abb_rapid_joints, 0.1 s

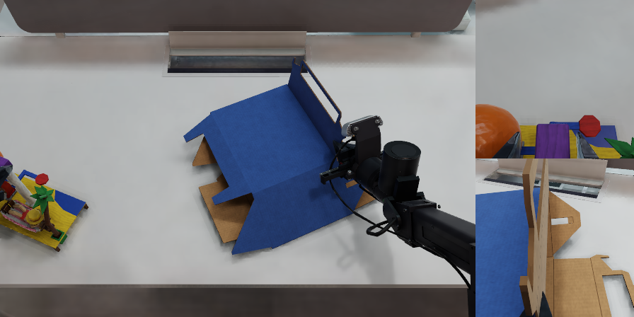R joints 8 106 56 28 -17 -3, 503 -185 117, 83 40 -39, 41 -91 -8, 2. L joints 36 97 75 -30 46 43, 412 455 183, 75 -31 -58, -38 -93 1, 41. Camera -3 10 867, 53 1 -85, 1 -100 -1
T_ROB_R: MoveAbsJ [7.9,106.0,55.5,28.0,-16.7,-3.0], vmax, fine, tool0;
T_ROB_R: g_MoveTo 2.4;
T_ROB_L: MoveAbsJ [36.4,96.7,74.7,-29.9,45.8,43.0], vmax, fine, tool0;
T_ROB_L: g_MoveTo 41.0;

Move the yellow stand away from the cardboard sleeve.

T_ROB_R: g_MoveTo 0.0;
T_ROB_L: MoveAbsJ [36.5,97.0,74.9,-30.4,45.2,43.9], vmax, fine, tool0;
T_ROB_L: g_MoveTo 41.6;
